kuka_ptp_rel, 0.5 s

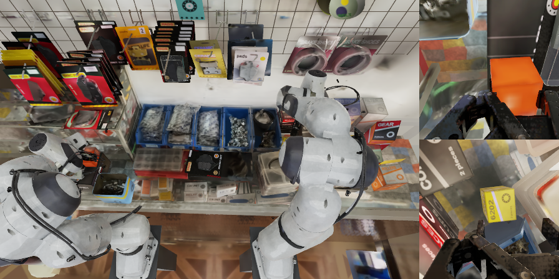R joints 22 9 -36 -124 3 122 -82, 492 -428 185, -18 -1 -98, -89 44 15, 74. L joints 2 -15 40 -159 -3 158 44, 349 557 152, 26 -2 -97, 5 100 0, 47. Camera -126 -31 1190, 49 1 -87, 2 -100 -1

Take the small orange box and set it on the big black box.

R: PTP_REL {A1 -1.65, A2 12.33, A3 3.12, A4 2.66, A5 2.41, A6 3.62, A7 -1.72}
R: GRIP(73.9)
L: PTP_REL {A1 6.50, A2 -8.10, A3 -4.49, A4 0.16, A5 7.33, A6 -7.76, A7 -5.14}
L: GRIP(87.4)
